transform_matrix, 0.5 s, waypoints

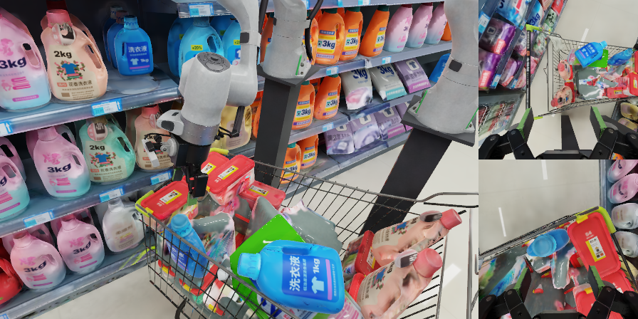R 646 -204 903, 19 -11 -98, -43 -90 2, 88. L 349 342 1405, 48 0 -88, 2 -100 2, 88. Camera 1058 193 1454, -68 -40 -61, -56 83 8
right matrix: 0.881 -0.432 0.192 0.646 -0.418 -0.902 -0.110 -0.204 0.220 0.017 -0.975 0.903; gripper: 0.088
left matrix: 0.877 0.025 0.480 0.349 0.030 -1.000 -0.004 0.342 0.479 0.017 -0.877 1.405; gripper: 0.088

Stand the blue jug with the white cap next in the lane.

right matrix: 0.926 -0.354 0.132 0.663 -0.347 -0.935 -0.070 -0.176 0.148 0.019 -0.989 0.895
